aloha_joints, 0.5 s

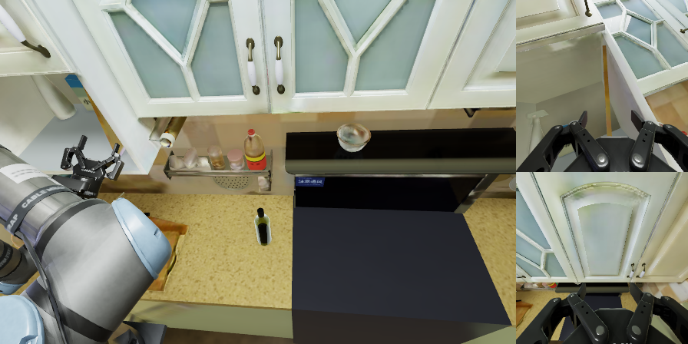R joints -117 -60 -128 -29 113 -17, 370 -528 1194, 84 1 -55, 1 -100 0, 87. L joints -24 -167 -96 -216 28 -37, 518 549 811, 90 -16 41, -1 -94 -34, 87. Camera -2 -1 1292, 64 14 -76, 9 -99 -11
[-0.425, -2.917, -1.667, -3.772, 0.489, -0.639, 1.00, -2.046, -1.040, -2.235, -0.510, 1.969, -0.289, 1.00]

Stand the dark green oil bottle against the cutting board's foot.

[-0.407, -2.909, -1.683, -3.735, 0.480, -0.672, 1.00, -2.046, -1.040, -2.235, -0.510, 1.969, -0.289, 1.00]
